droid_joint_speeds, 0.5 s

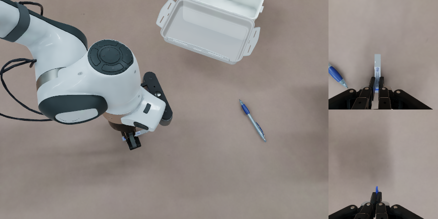R joints 34 3 -34 -149 6 151 -97, 437 -538 78, 0 0 -100, 100 3 0, 3. L joints -26 30 -29 -127 28 150 -9, 301 78 13, 0 0 -100, -93 -38 0, 10. Camera 0 -3 799, 43 -1 -90, 0 -100 1

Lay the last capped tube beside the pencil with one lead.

[0.11, -0.26, 0.17, -0.21, -0.55, 0.17, 0.63, 1.00, 0.26, -0.24, -0.28, -0.05, -0.37, -0.15, 0.24, 0.90]
